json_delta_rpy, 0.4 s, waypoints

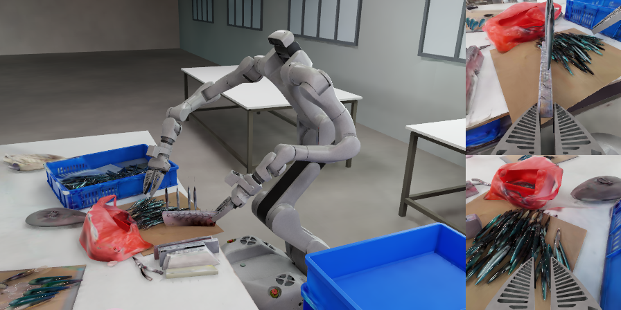R 610 -134 65, 50 41 -77, 61 -79 -2, 27. L 411 173 42, 65 -29 -70, -41 -91 0, 25. Base. Camera 1010 1639 895, -40 -85 -34, -91 42 0

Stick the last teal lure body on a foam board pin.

{"right": {"position": {"x": 4.5, "y": -5.2, "z": -6.0}, "rotation": {"roll": -0.9, "pitch": -0.6, "yaw": 1.0}, "grip": 0.23}, "left": {"position": {"x": -0.2, "y": 0.8, "z": -0.9}, "rotation": {"roll": -0.1, "pitch": -0.2, "yaw": -0.2}, "grip": 0.16}, "base": {"forward": -0.4, "left": 0.5, "turn_left": 0.0}}
